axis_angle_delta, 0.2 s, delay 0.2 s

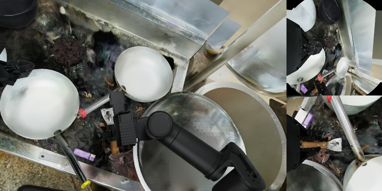R 360 -57 19, 11 5 -99, 39 -92 0, 28. L 453 263 192, 65 -40 -65, -53 -85 0, 0. Camera 150 48 896, 41 -19 -89, 19 -94 29

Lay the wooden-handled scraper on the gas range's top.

right position: 0.0 0.0 0.0; rotation: -0.19 -0.51 -0.84 0.1; gripper: 4.6
left position: 0.0 0.0 0.0
